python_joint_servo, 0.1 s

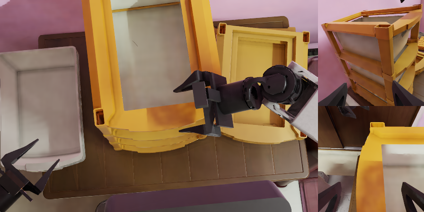R joints -12 -56 33 133 -29 -35 48, 338 -31 530, -3 84 -54, 100 3 -1, 79. L joints -42 1 31 -130 10 -5 71, 284 263 461, 67 -73 -14, -74 -65 -18, 59. Camera 163 32 1482, 19 -2 -98, -9 -100 0
right.servo_j([-0.203, -0.969, 0.576, 2.324, -0.508, -0.612, 0.839])
right.gripper.move(0.079)
left.servo_j([-0.729, 0.023, 0.543, -2.264, 0.172, -0.079, 1.235])
left.gripper.move(0.059)

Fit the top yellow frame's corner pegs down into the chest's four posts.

right.servo_j([-0.140, -1.073, 0.487, 2.357, -0.576, -0.563, 0.855])
right.gripper.move(0.083)
left.gripper.move(0.060)
